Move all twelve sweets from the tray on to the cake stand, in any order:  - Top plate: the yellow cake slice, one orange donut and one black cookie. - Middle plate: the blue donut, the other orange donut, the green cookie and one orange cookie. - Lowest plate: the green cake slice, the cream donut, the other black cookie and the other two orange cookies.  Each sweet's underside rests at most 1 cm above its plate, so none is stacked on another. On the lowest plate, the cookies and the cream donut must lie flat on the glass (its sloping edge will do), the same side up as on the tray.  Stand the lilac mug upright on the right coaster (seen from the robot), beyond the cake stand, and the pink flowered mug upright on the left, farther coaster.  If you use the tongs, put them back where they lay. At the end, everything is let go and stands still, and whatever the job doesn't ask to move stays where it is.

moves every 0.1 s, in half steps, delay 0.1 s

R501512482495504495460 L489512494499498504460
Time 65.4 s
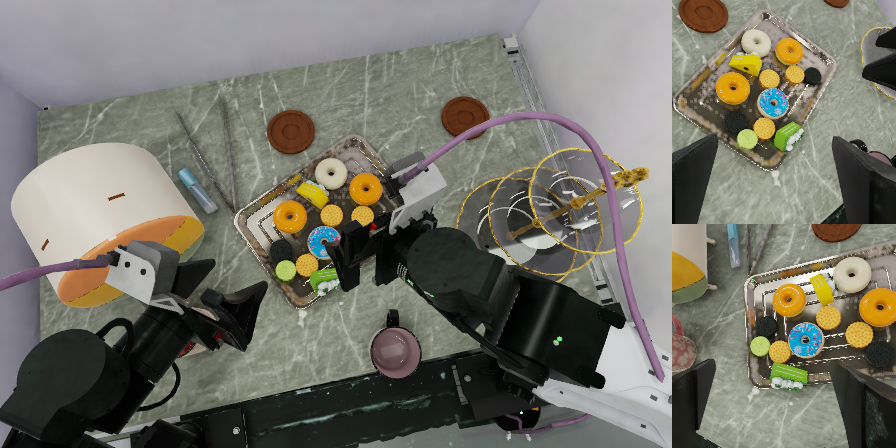C575 R502625283442546568582529550087 L464621267544538581589473464087

R503526464491508492460 L478524486498494508460
R509540443488514487460 L468536477498490512460
R513550431487518483485 L456546473497488516485
R519550443489522484490 L460544478499488516491
R528554449490526480500 L455550479497488518500
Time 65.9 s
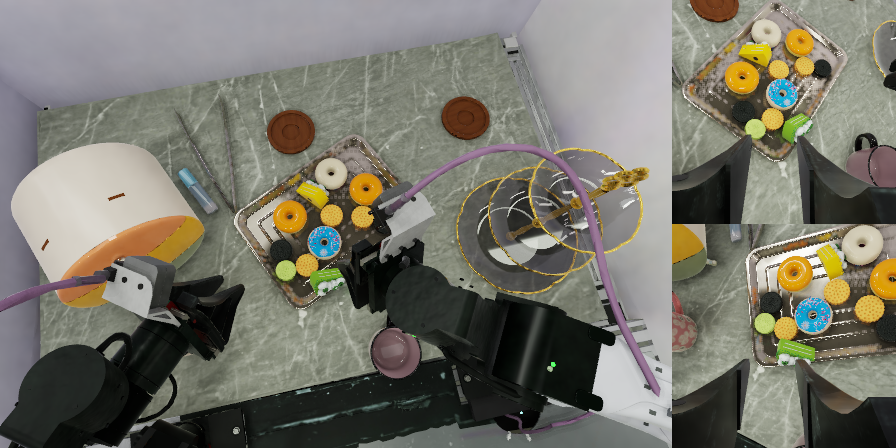C575 R501630272445553565583527549035 L461625263540540582591476467034

R534558450492530478500 L451556478496488520500
R535560444494528476500 L447558477494486521500
R538558442496528477500 L446560473496486522500
R539556446498530477500 L446558473494486521500
R540554451500532478500 L446560473494486521500
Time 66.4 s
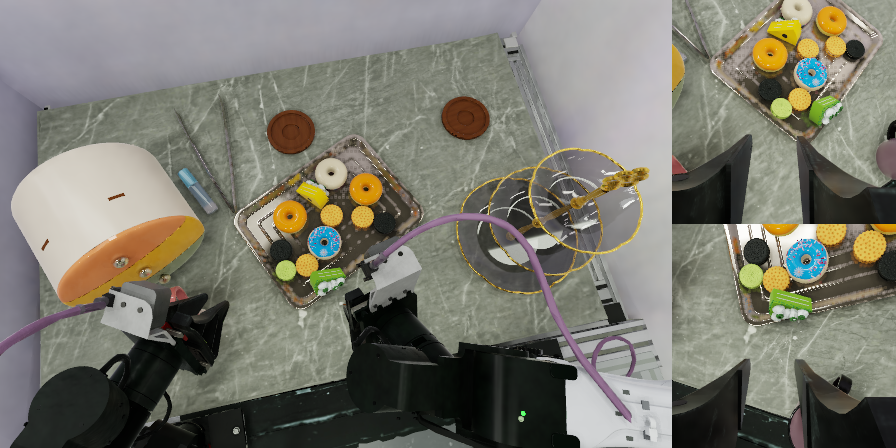C575 R503641258457564564589519541035 L453634258531544584595483474034

R541552449504530478500 L444558475493484523500
R539544448506528481500 L444556475495484524500
R536532454507526485500 L446556475495486524500
R530514473508524489500 L455542481497488518500
R523510488509522496500 L466538487497490516500
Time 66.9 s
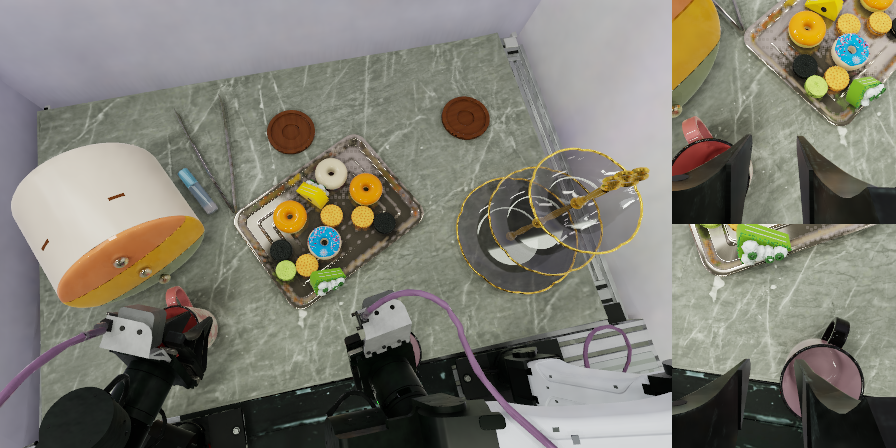C575 R508653246473571565594505533035 L446642253520548586598492481034

R519508496511518498500 L475538493498494512500
R515510497511512498500 L479540494496494509500
R515512499511510496500 L483534495498496508500
R516514503511508494500 L484524497500496508500
R517514505513506494500 L486522497501496506500
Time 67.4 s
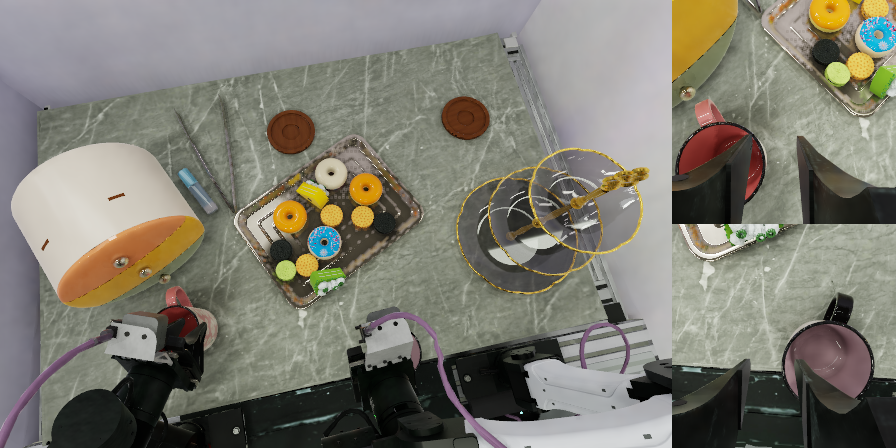C575 R509657241480572566597505525035 L441649251514550586599497486034

R519514506514506492500 L486520499501496506500
R517512505514504492500 L488518500501496506500
R515510505511504494500 L487518502501496506500
R517510507513504494500 L489514502501498506500
R517504509513504494500 L491510502
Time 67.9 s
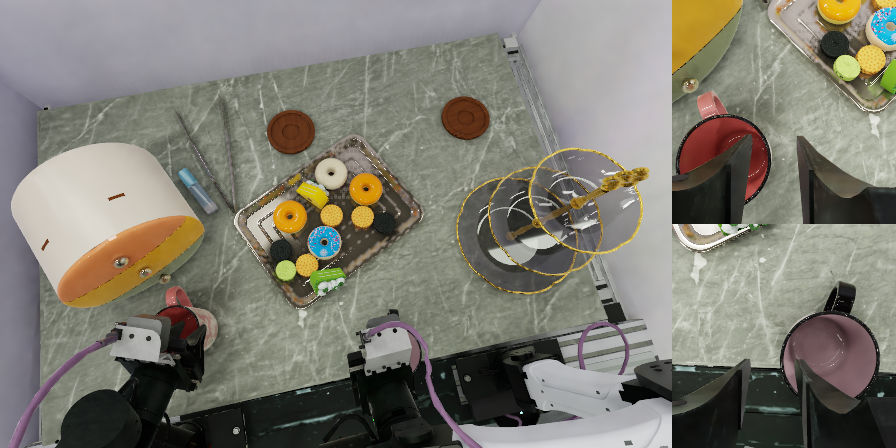C575 R510661239482572567597503523035 L440652250512551585599499487034

R514500511513502494500 L493504503
R513496515513502494500 L493502503
R513494517513502494500 L495502503
R513494515513502494500 L495504503
R513494515513502494500 L495504503
R513494515513500494500 L495504503
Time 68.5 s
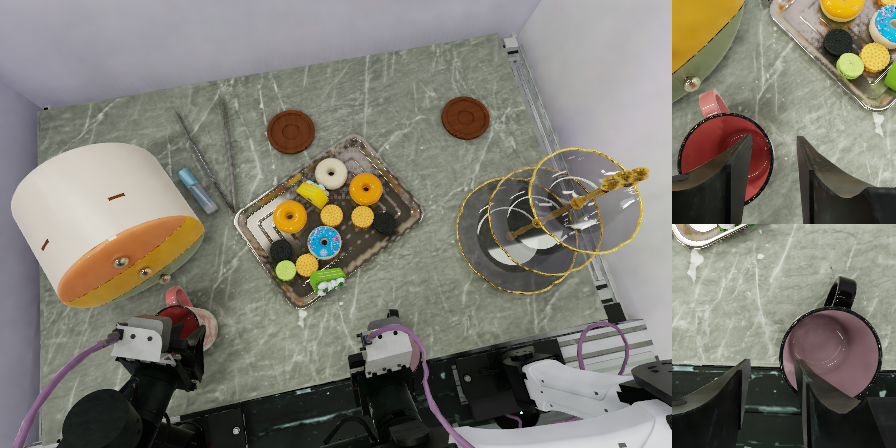C575 R510662238483572567597503522035 L440652250511551585599500487034

R513494515513500494500 L495502503
R513494517513500494500 L495502503
R513494517513500494500 L495502503
R513494515513500494500 L495502503
R513494515513500494500 L495502503
R513494515513500494500 L497502504
R513494515513500494500
R513494517513500494500 L501498504
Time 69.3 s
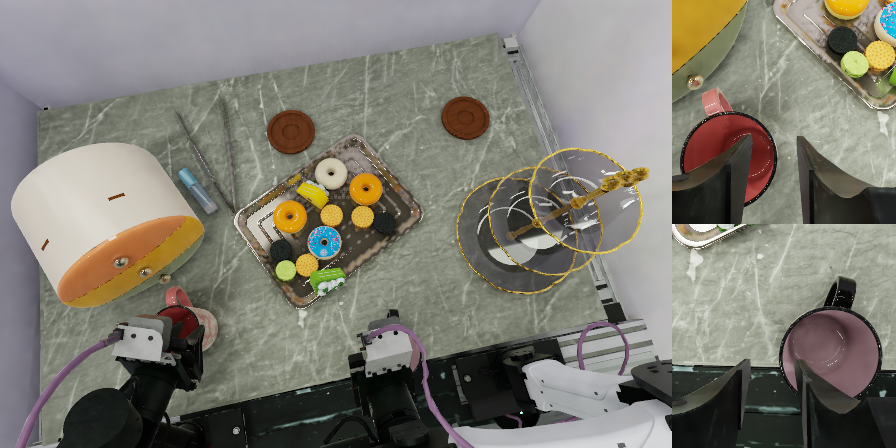C575 R510662238483572567598503522035 L439653250510551585599501488034

R513494515511500494500 L501496504
R510496512509500496500 L501496504
R509498508507500497500 L501496504
R507498507 L501496504
R507498505 L501496504
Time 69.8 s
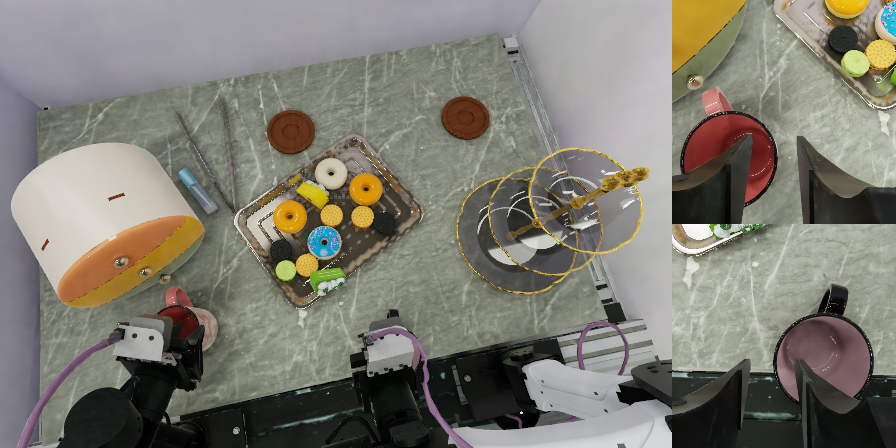C575 R511661239484570569597501522035 L439653250510552585599501488034

R505498505 L501496504
R505496505 L501496504
R505496505 L501494504
R505496505 L501496504
R505498505 L501496504
R505498505 L501496504
R505498505 L501496504
R503498505 L501496504
R503498505 L502496502
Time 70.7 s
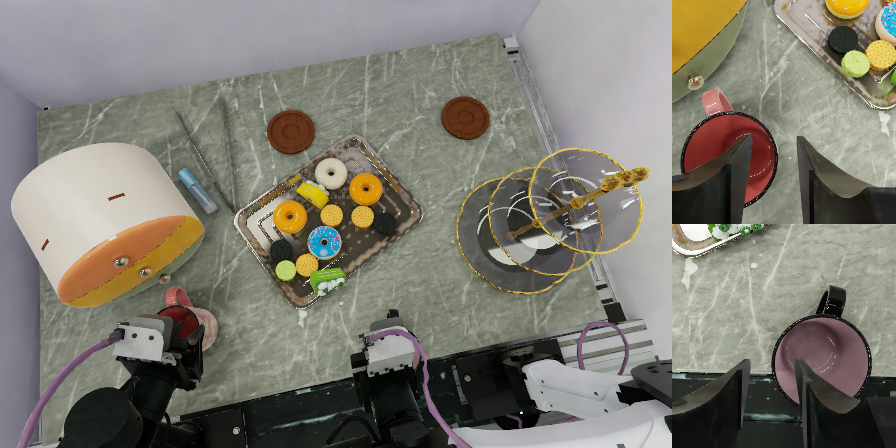C575 R511661240484570570597500522035 L439653250510551585599501488034

R504498503 L502496502
R504498503
R504498503
R504498503
R504498503
R504498503
hold
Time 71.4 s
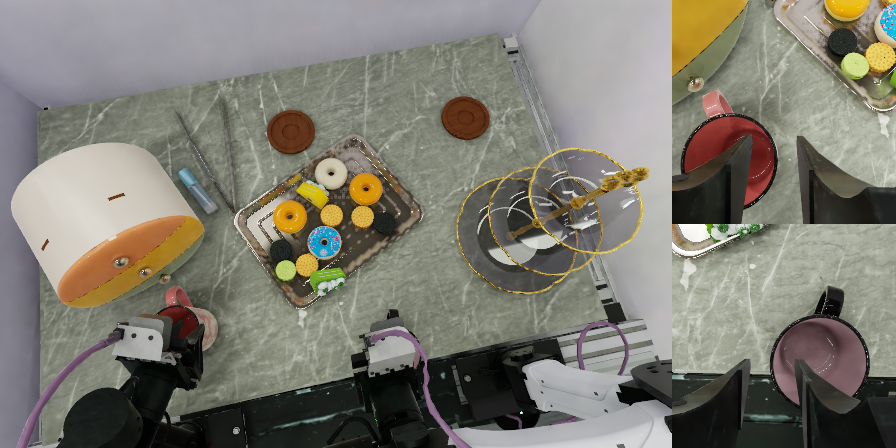C575 R512661240484569570597500522035 L439653250510551586599501488034

hold
hold
hold
R498520502 L498520502
R498538502 L496536501
R496542501 L496540499
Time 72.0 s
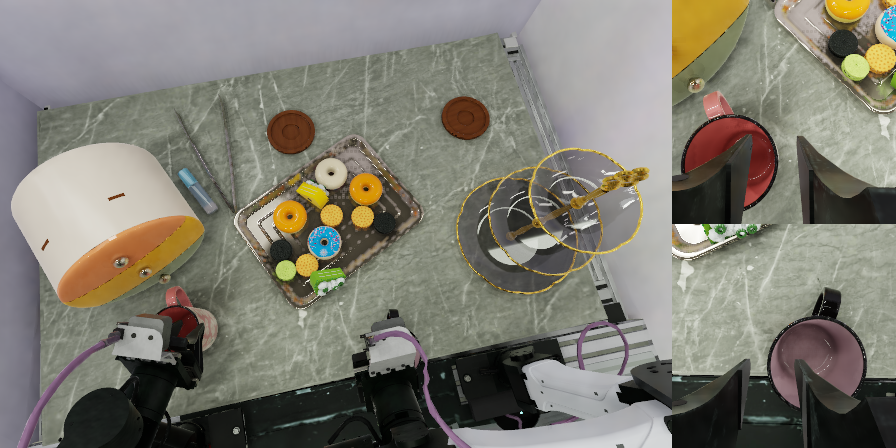C575 R512662240485569571597499522035 L439654250510550586599501488034

R490540500 L498538500
R482532499 L504526503
R484528497497500506500 L506526503
R484526499 L504522501
R486524499 L504518501
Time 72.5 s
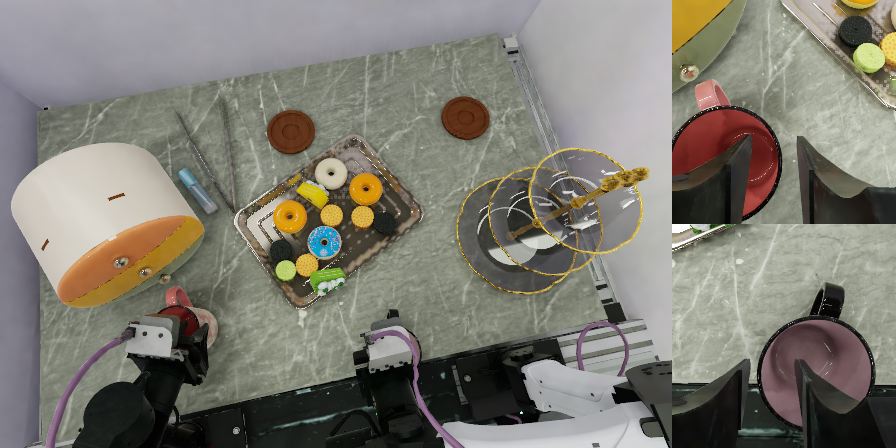C575 R513669240486569571597497522035 L438662250508551586599502490034

R488522500 L504518501
R490522500 L504518501
R490522500 L504520501
R490518500 L504514501
R490512500 L504508501
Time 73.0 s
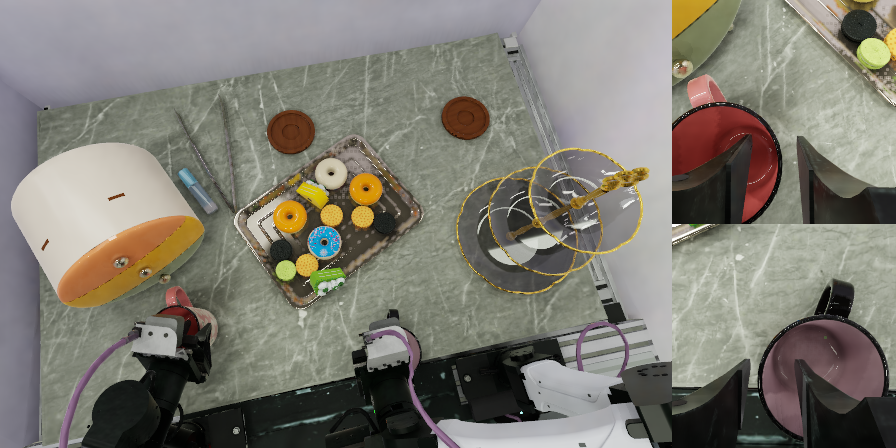C575 R513673240485569571597498522035 L438665251508551586599502490034

R490506500 L504502501
R492504500 L504500501
R494504501 L504502499
R494504499 L504502499
R496504499 L504504499
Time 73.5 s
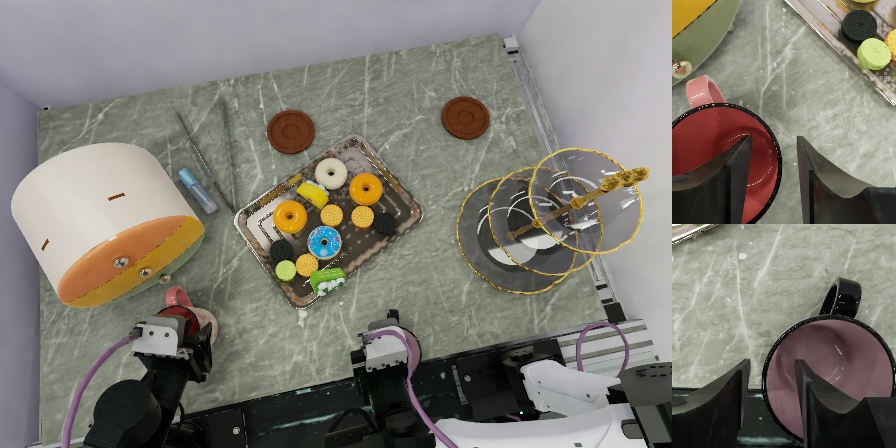C575 R512673240484569571598499522035 L438665251508550586599501489034

R496504499 L504504499
R498504502 L504504499
R498502500 L504504499
R498502500 L504504499
L502504498
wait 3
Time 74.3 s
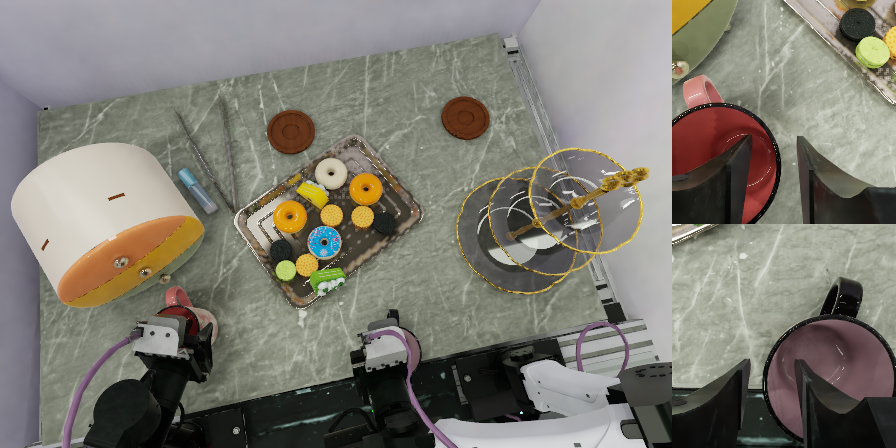C575 R512673240484569571598499522035 L438666251509550586599501488034

hold
hold
hold
hold
hold
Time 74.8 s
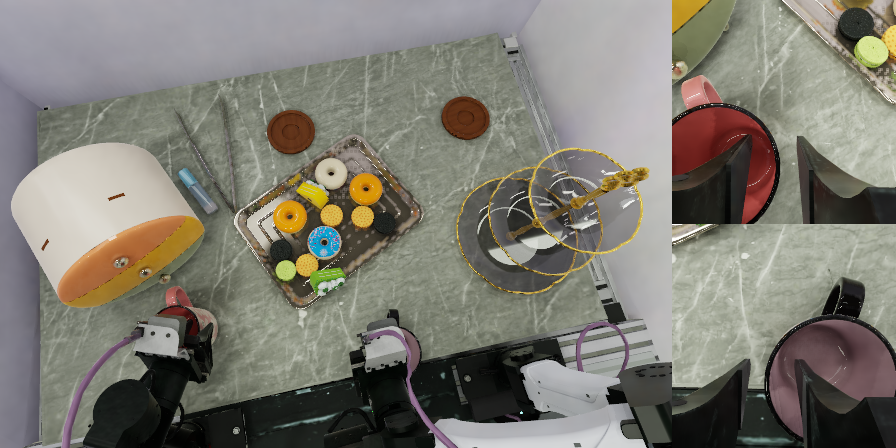C575 R511673240484569571597500522035 L438666251510550586599501488034

R500502500500500500466 L500500500500498500466
R500502500500502500466 L500500500500498500466
R500502500500502500479 L500500500500500500479
R500502500500502500495 L498500498500498500490
R500502500500502500495 L500500498500498500490
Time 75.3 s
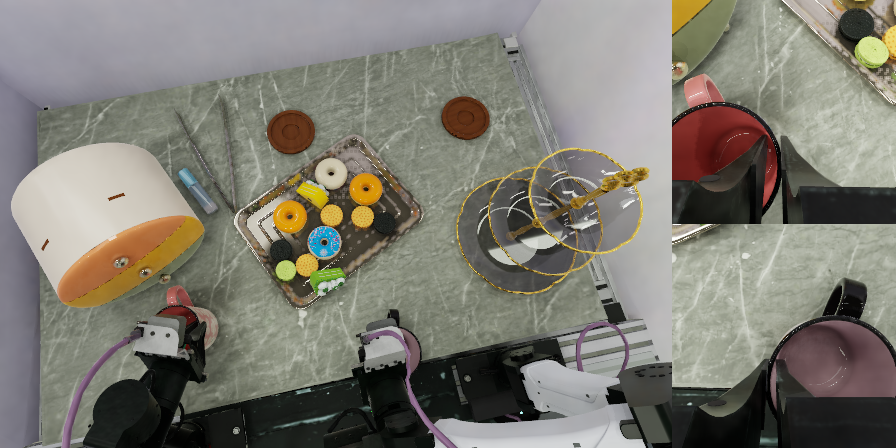C575 R511674240484569571597499523007 L438666251510550586599501488010

R500502500500502500495 L500500498500500500490
hold
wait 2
R498476500 L503478496
R496450499 L505456495
R497406504 L510420490
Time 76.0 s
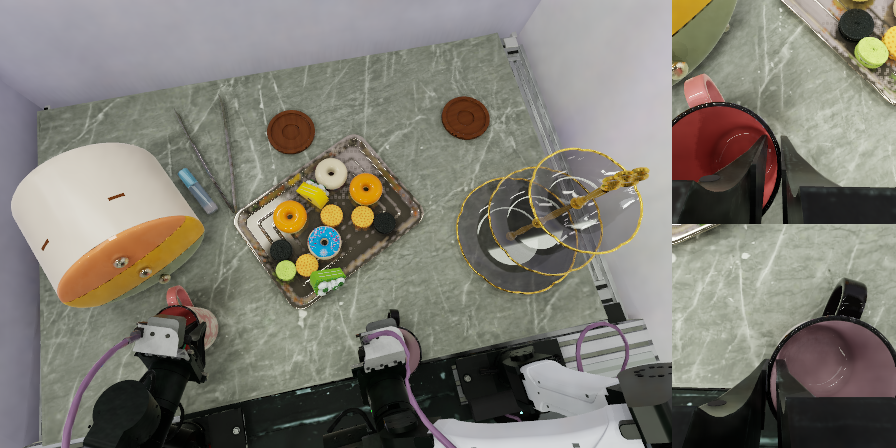C575 R511673240484569571597499523007 L438666250510551586599501487010

R497366507500502502495 L512384490500498498490
R501346539504510501495 L516348499507494497490
R515344568506518499495 L515336507509488498490
R533378594507522493495 L520364524506486499490
R544410600511522488495 L521396539502482500490
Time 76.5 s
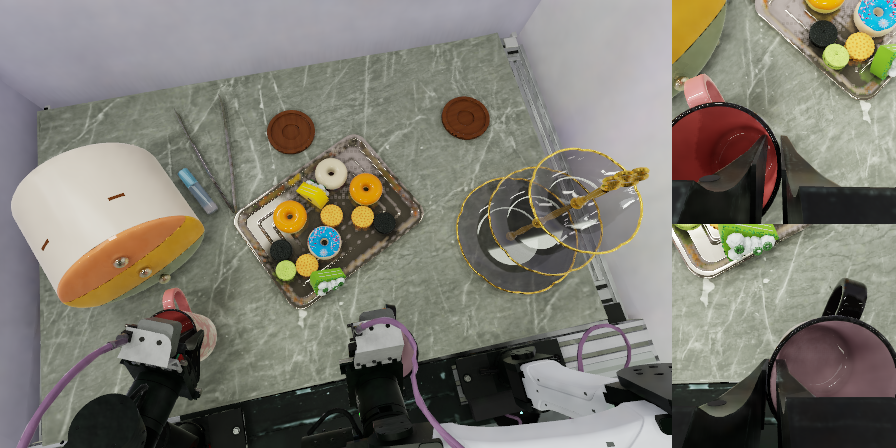C575 R507655244489570571599502514007 L444647248516554583598501481010

R544434598511520488495 L519422551502480502490
R532446567510510492495 L509440538504482503490
R523448568509510494495 L517440548508486500490
R522452574511512494495 L521440559511486498490
R525454591511516494495 L530434575513486496490
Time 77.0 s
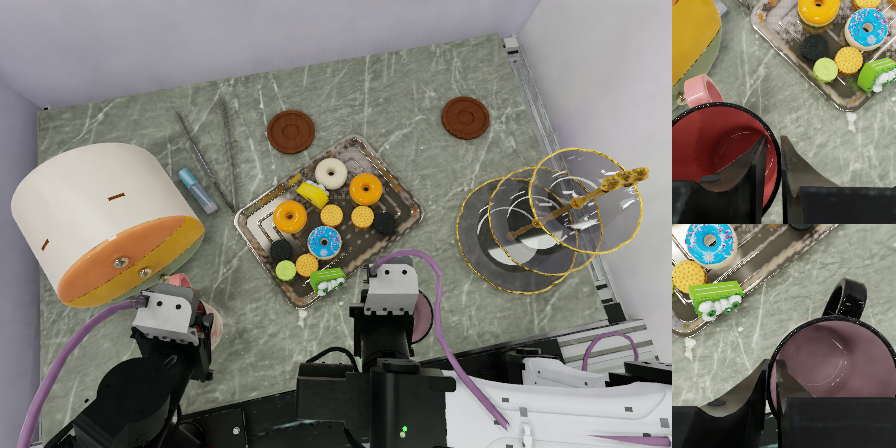C575 R512648259504570572600496498007 L449640254510561579599504484010

R522458574511512494495 L526436566515488495490
R524460574511510494495 L531440573515490495490
R524460576513510496495 L532440576518492493490
R529458591513516496495 L538428589520492492490
R523458578513512498495 L534434578520492492490
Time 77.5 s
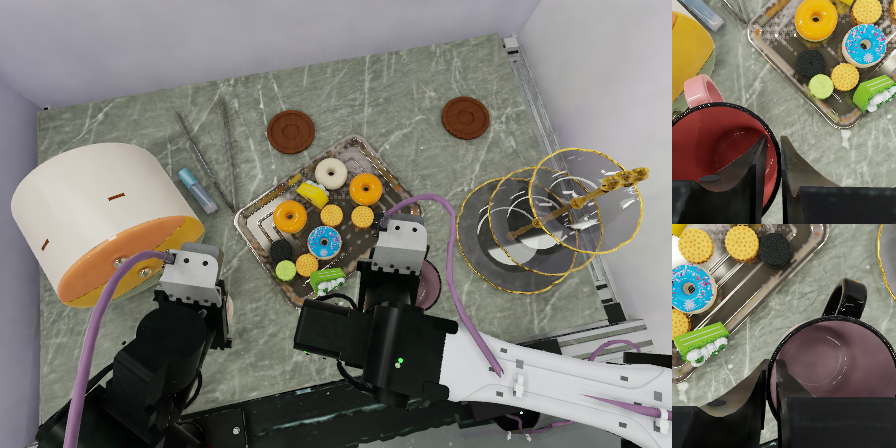C575 R517647273516570570599492485007 L455639264507565576599506486010

R520458577513510498495 L531438579520492492490
R522458578513510498495 L529438581520494492490
R527458591511514498495 L533434594520494492490
R523460578510512500495 L527438581520496490490
R524460576510508500495 L529438581520498492490
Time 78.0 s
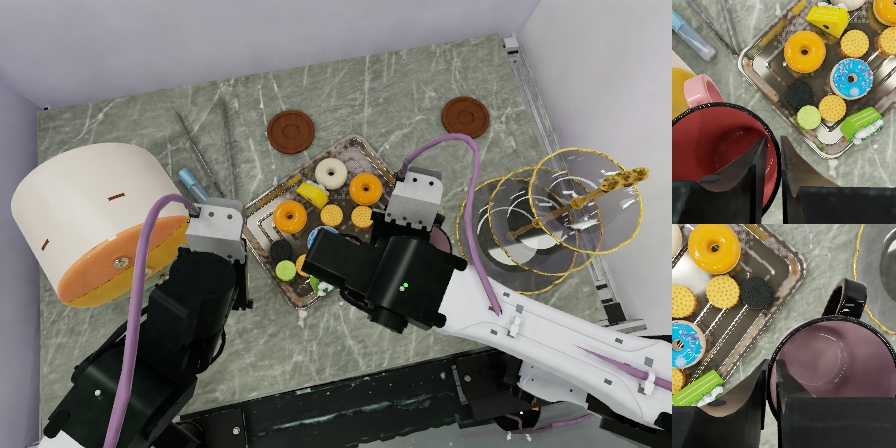C575 R521647285526569567596490473007 L461637275506565576599506487010

R524460576510506502495 L529438583520500492490
R527458589507508503495 L532434596520500494490
R524460576507506503495 L527438583520500494490
R520462575505504505495 L525442582520502494490
R516464572505500505495 L524440584520504494490
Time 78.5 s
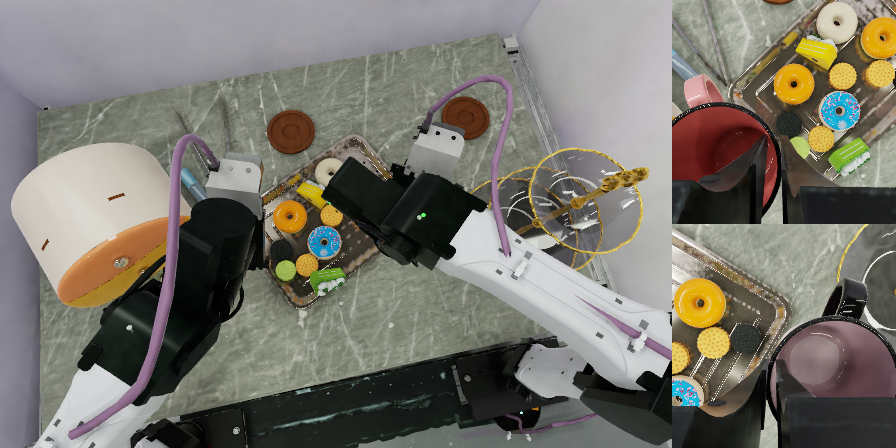C575 R529646301536569563591488461007 L466636288507565576599504487010

R520462585505502507495 L526438597520504494490
R518462575507502507495 L524440586522504494490
R520462575507498507495 L524444584520504494490
R516462576504494509495 L524444584520506494490
R520462587504494509495 L526442599520506494490
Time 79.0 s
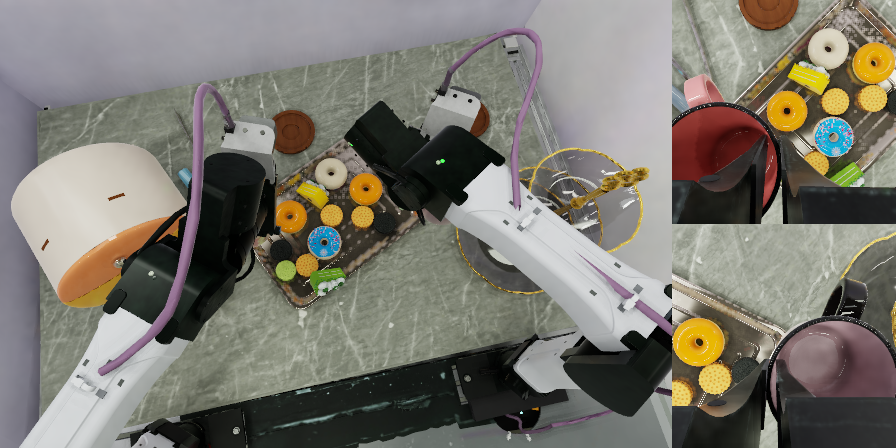C575 R535646313538572559589488457007 L470636300510565575599503484010

R515462578508496510495 L520446583520506494490
R518464577509492508495 L519452581519508496490
R516464576509488508495 L520452583519508496490
R519460591508488510495 L524448598519510496490
R514458582510490510495 L518450583519508496490
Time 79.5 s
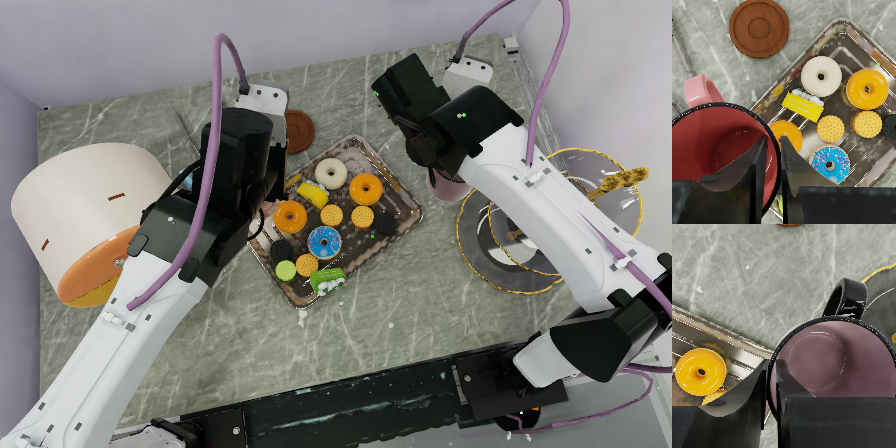C575 R540648326537575555589488456007 L473636313514565575598502480010

R518458585513488509495 L517456581519510496490
R516458583513484509495 L517458579517512495490
R520458594515480509495 L520454594520514494490
R514454582517482509495 L517454581519512496490
R520452585519482508495 L514460576517514495490
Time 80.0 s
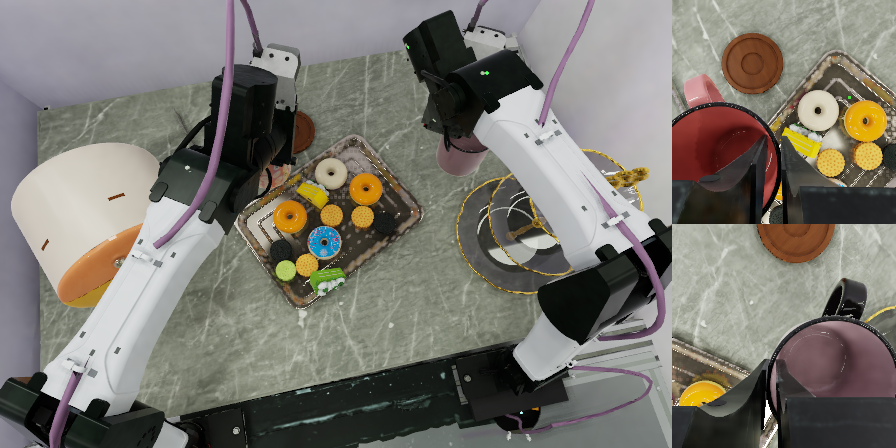C575 R547650339533578553591489459007 L476638327519564575597501475010

R519446589521478508495 L516458576517516495490
R520442604522476510495 L521452590520518494490
R515442591525480509495 L514454574519514496490
R521442590527478507495 L511462567519516496490
R520442587527476505495 L510464563519518496490
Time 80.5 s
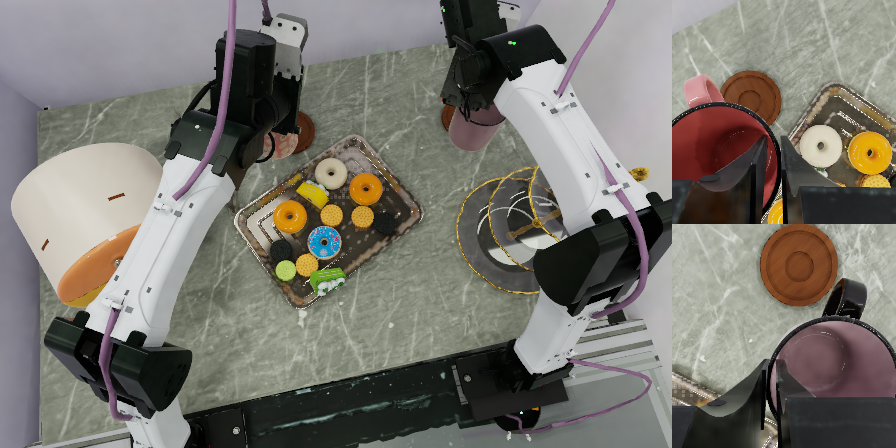C575 R553651351528579555593492464007 L479640340526561575595500468010

R520440594529474506495 L512458572524520494490
R518436595533476507495 L510454571524518494490
R517442581534480505495 L508462553521514496490
R507446567532482504495 L509466536521512496490
R496446560532484504495 L508466524519510496490
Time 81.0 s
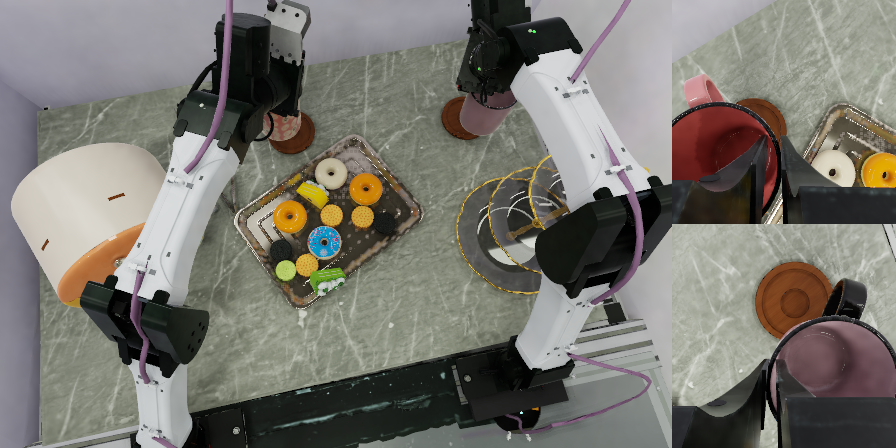C575 R561654362522578558596494472007 L479645351533559574592499460010

R494454554530484504495 L510464524521508496490
R495462546526486503495 L507460526522506494490
R500466543524488503495 L504460529524506494490
R502460543526490503495 L504462531522504494490
R501458545526492503495 L504460531524504494490
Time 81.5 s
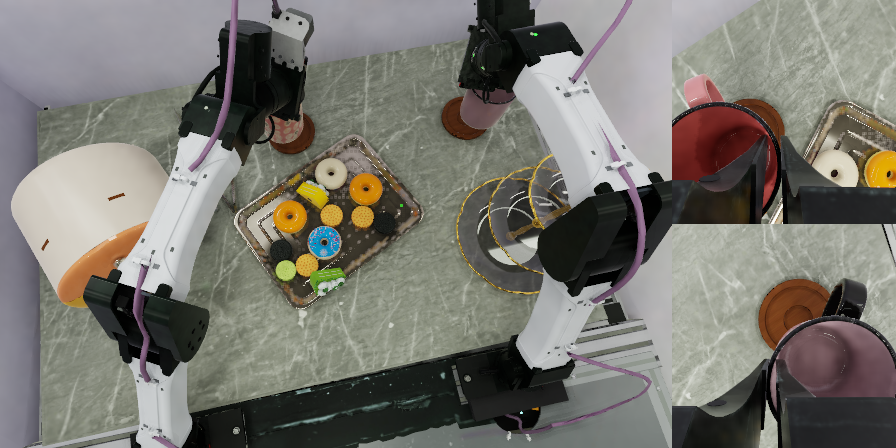C575 R561657365518577561597495477007 L480648351536559572590499457010

R499454545528492503495 L504458531524504494490
R498448542526492503495 L504456529521504496490
R495446538526492503495 L505452525521504496490
R493442535526494503495 L503448525521502496490
R493440535526494503495 L503444525521502496490
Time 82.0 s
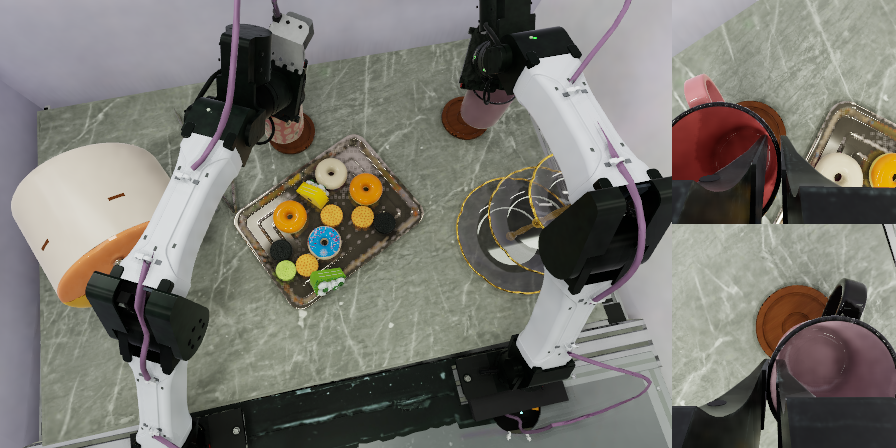C575 R562659366517576562597496478007 L480651352537559572590499456010

R493440533524494503495 L503444525521502496490
R493440533524494503495 L503444525521502496490
R493440533524494503495 L503444525521502496490
R493440533524494503495 L503444525521502496490
R493438533524494503495 L504446523519502496490
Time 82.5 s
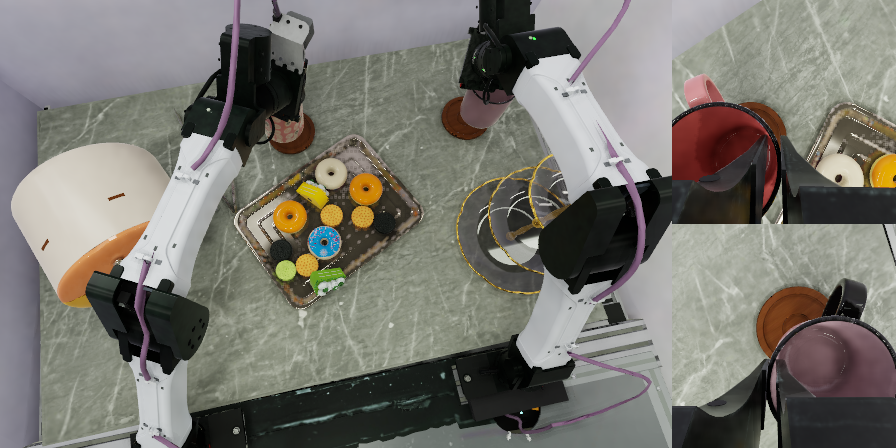C575 R562659367517576562597496478007 L480650353537558573589499455010

R493438533524494503495 L504450519517502495490
R494440531524494503495 L504462513513500496490
R494440529524496503495 L503478507509500498490
R496440530524496503495 L502484502
R497442528522496502495 L502486502
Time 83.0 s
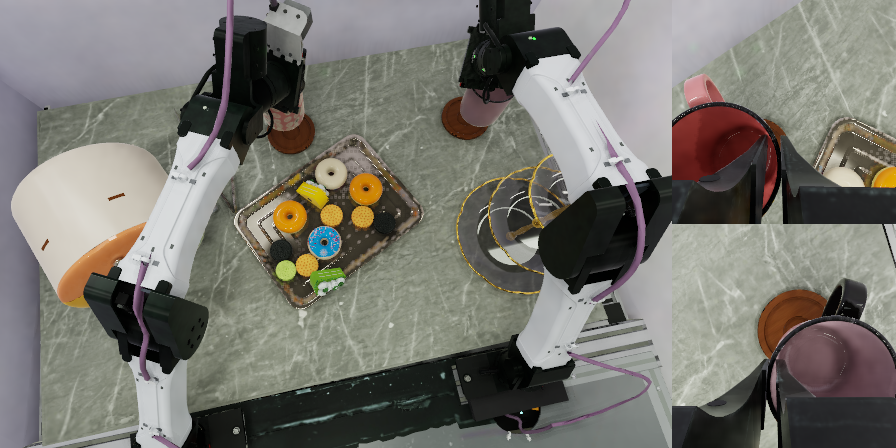C575 R562659367517576563598496479007 L481646355538552576589501455010

R497442526522496502495 L502488500
R497444526522498502495 L500490498
R495444526522498502495 L500490498
R495444524522498502495 L500490498
R495444524522498502495 L500490498
R497444524520498502495 L500490498
R498444522520498502495 L500490498
R498444522520498502495 L500490498
R496444522520498502495 L500490498
R496444522520498502495 L500490498
R498444522520498502495 L500490498
R498444522520498502495 L500492498
R498444522520498502495 L500492498
R498444522520498502495 L500492498
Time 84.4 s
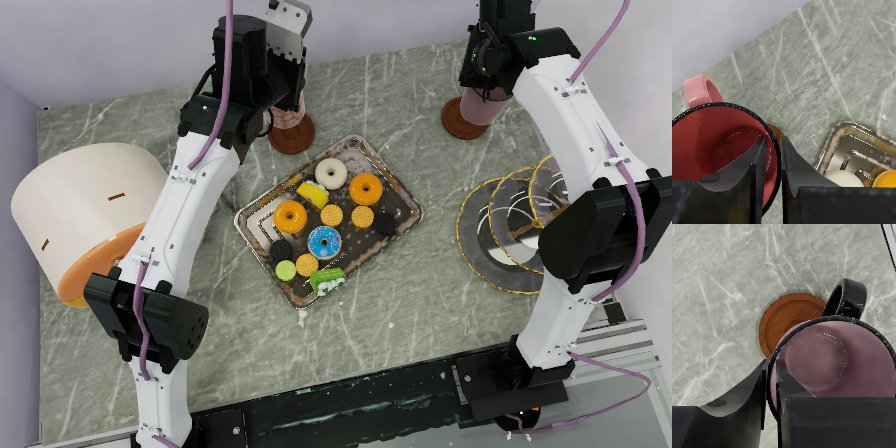C575 R562658368516575564598496479007 L481645356538551577589501455010

R496444522520498502495 L501492496
R496446522520498502495 L501492496
R497450518518498503495 L501492496
R497452514516498503495 L501492496
R498454512514498503495 L501490496
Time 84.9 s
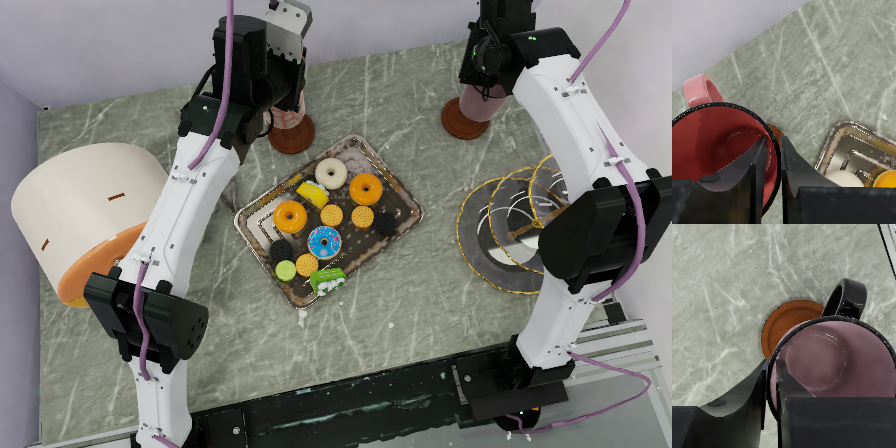C575 R562657369516573566598497480007 L481645356538551577589501455010

R498454510514498503495 L501490496
R498454510512498502495 L500488498
R498456510512498502495 L500486498
R498454510514498503495 L500486498
R498454510514498503495 L500486498
R498454510514498503495 L500486498
R498454510512498502495 L500486498
R498456508512498502495 L500486498
R498456508512498502495 L500486498
R498456508512500502495 L500486498
R498456508512500502495 L500486498
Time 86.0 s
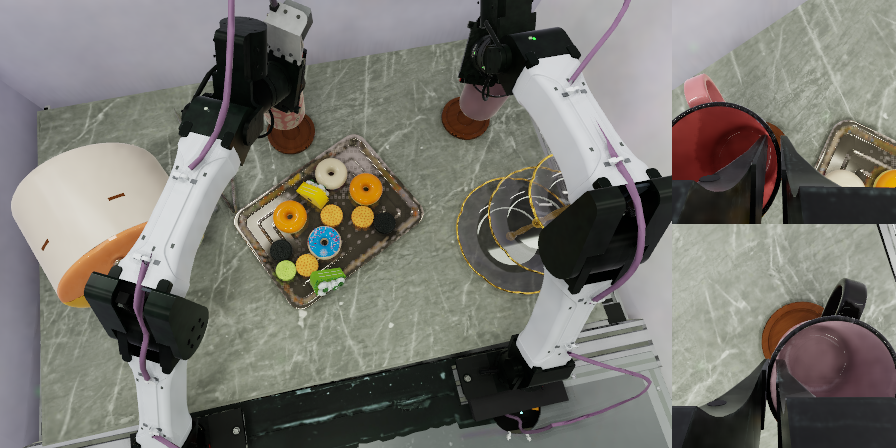C575 R562657370516573567598497480007 L481646356538552577589501455010

R500500500500500500495 L500500500500500500490
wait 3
L500496500
L500488498
L500486498
L500486498
L500486498
L500486498
L500486498
L500486498
L500486498
L500486498
L500486498
L500488498
L500492498
L501492496
L501492496
L501492496
L501492496
L500492498
L500494498
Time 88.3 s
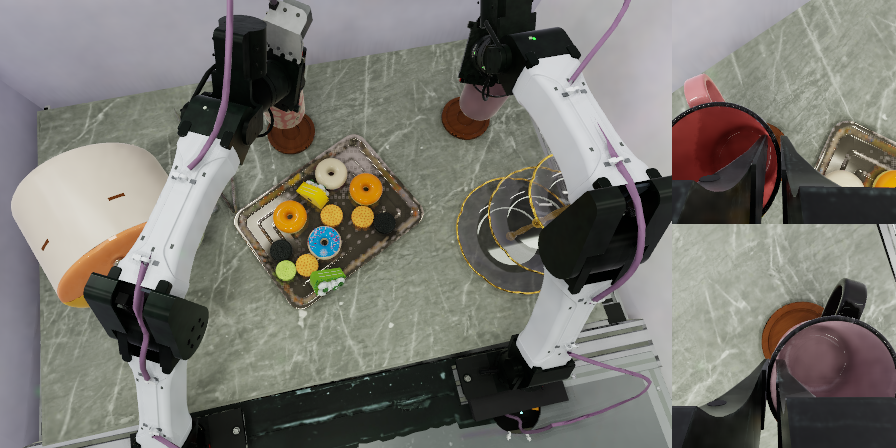C575 R562657370516573567598497480007 L481645356538551577589501455010

L500494498
hold
R500488502504500501495
R499466506510500502495
R498456508512500502495
R498456508512500502495
R498458508512500502495
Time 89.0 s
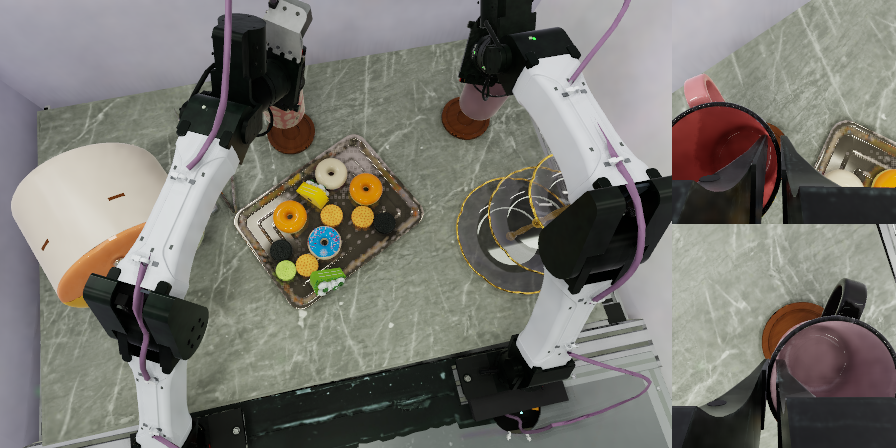C575 R562657370516573567598497480007 L481644356538552577589501455010

R498458508512500502495
R498458508512500502495
R499458506512500502495
R499458506512500502495
R499460506510500502495
R499468504508500502495
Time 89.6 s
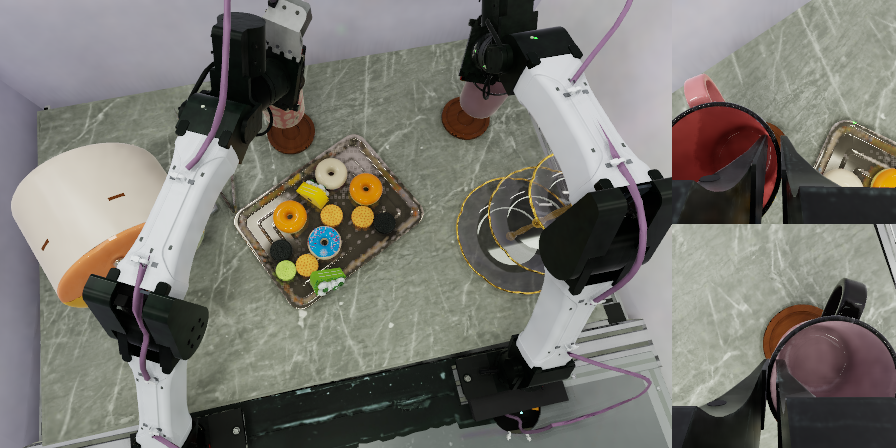C575 R562656370515572568598498480007 L481644356538552577589501455010

R499474504506500501495
R499474504506500501495
R499474504506500501495
R499474504506500501495
R499474504506500501495
R499474504506500501495
R500478502
R500484500
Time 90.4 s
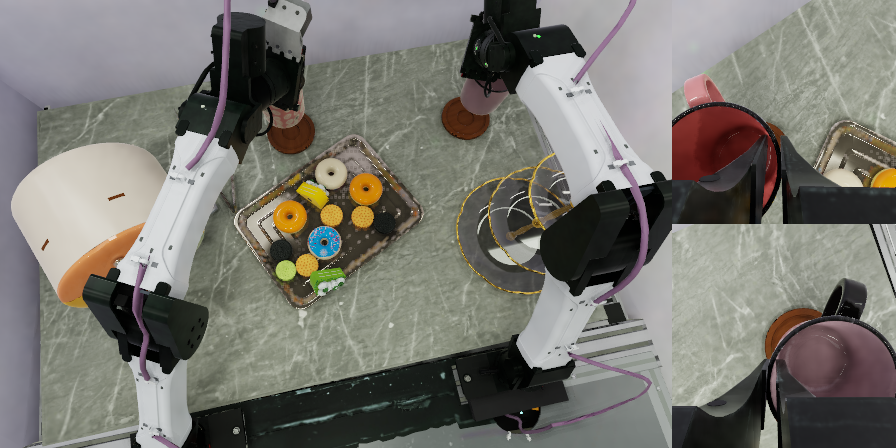C575 R561654371515570569598498480007 L481644356538552577589501455010

R500490500
R500498500
hold
R500504498
R500506498
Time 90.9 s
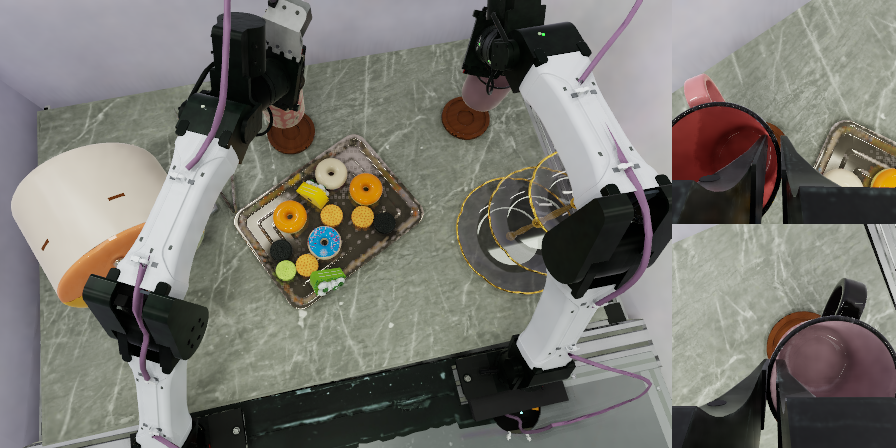C575 R561651371515569571598499480007 L481644356538552577589501455010

R500506498
R500506498
R500506498
R500506498
R500506498
R500506498
R500524498 L500520500
R500544500 L500540500
R500566500 L500564502
R500578500 L498570500
R500572502 L500546502
R499558506 L503522507511500496490
R498544510 L502508511513500496490
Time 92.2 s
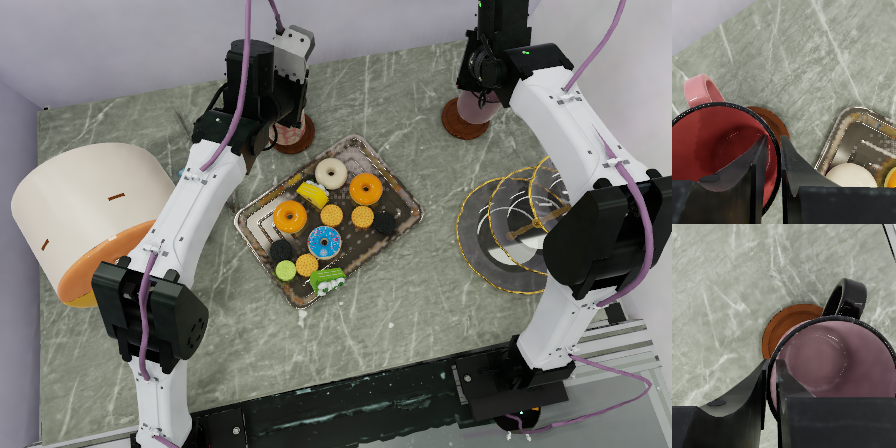C575 R562662369515571569598498480007 L480658354537556574589500455010

R498540510 L502504509513500496490
R499538506 L501500504511500498490
R499538504 L501496504509500498490
R500538502 L500496502509500498490
R500540500 L500498502507500497490
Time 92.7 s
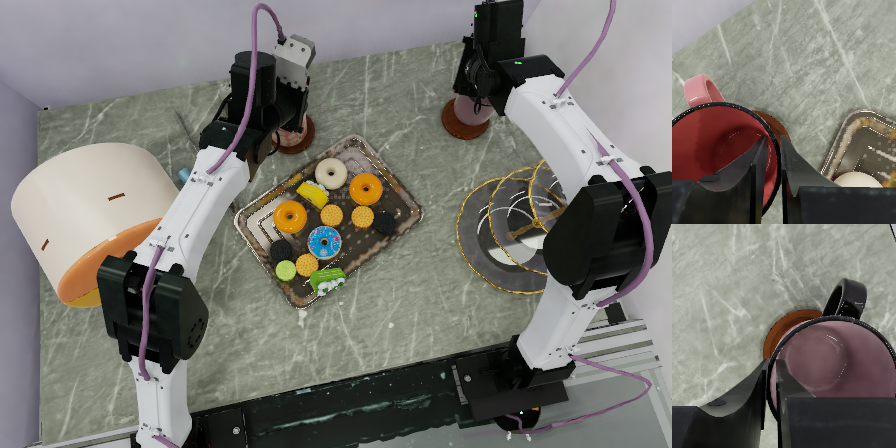C575 R561665371515569571598499480007 L481662356538554575589501455010

R500546498 L500506500506500499490
R501552496 L500508498
R501546496
R500540498
R500536500 L498496500
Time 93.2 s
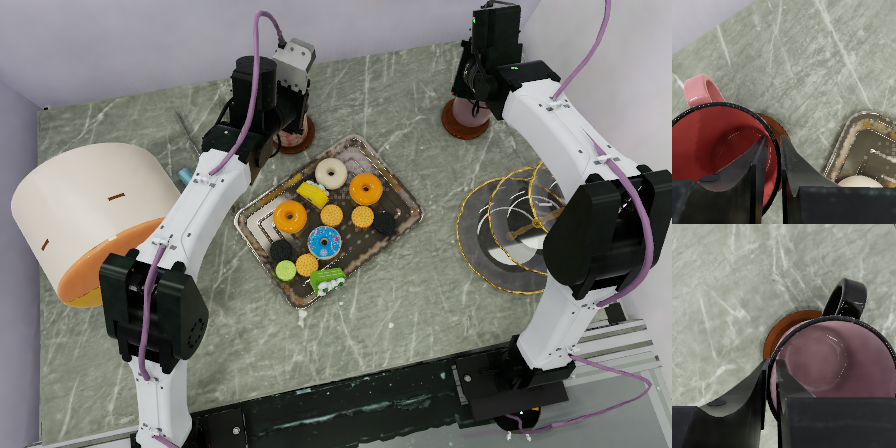C575 R561667371515568572598500480007 L481664356538552576589501455010

R500536498 L496496499
R501538496 L498496498
R501538496 L498496498
R501538496 L499496496
R501538496 L496496497
R501538496 L496496497
R501538496 L499496496
R501538496 L499496496
R501538496 L499496496
R501538496 L496496497
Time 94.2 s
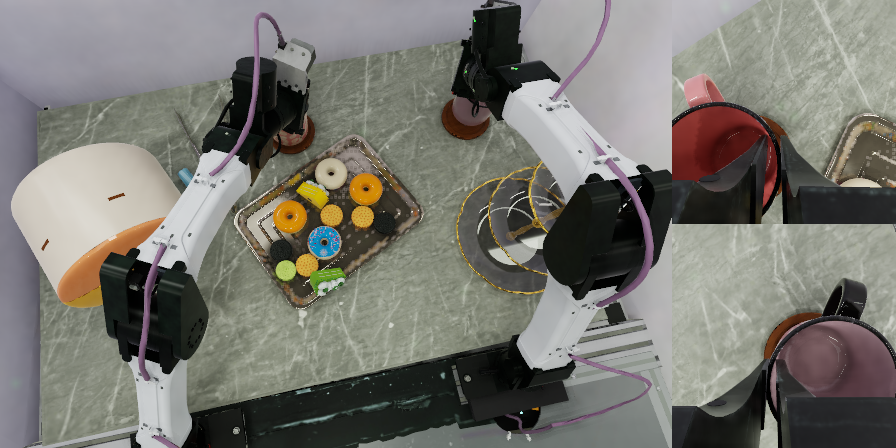C575 R561667371515568572598500480007 L481664356538551577589501455010

R501534496 L496496497
R500530498 L497496495
R500526498 L497496495
R500526498 L497496495
R500526498 L497496493
